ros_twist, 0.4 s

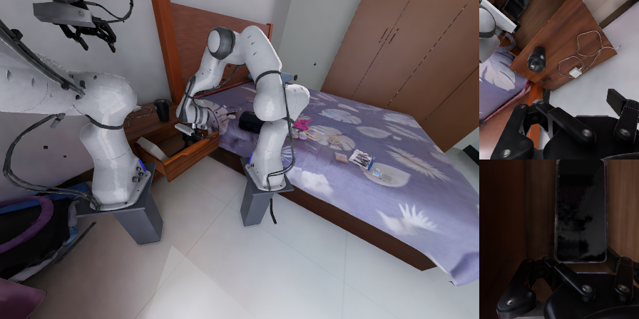R 393 68 -154, -19 20 -96, 72 70 0, 79. L 350 365 397, 48 -2 -87, 0 100 -2, 88. Camera -507 3 538, 71 -25 -65, -22 -97 12

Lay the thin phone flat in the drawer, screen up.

right_twist: {linear: {x: 0.001, y: 0.000, z: -0.001}, angular: {x: 0.00, y: 0.00, z: 0.00}}
right_gripper: {position: 0.038}
left_twist: {linear: {x: 0.000, y: 0.000, z: 0.000}, angular: {x: 0.00, y: 0.00, z: 0.00}}
left_gripper: {position: 0.088}
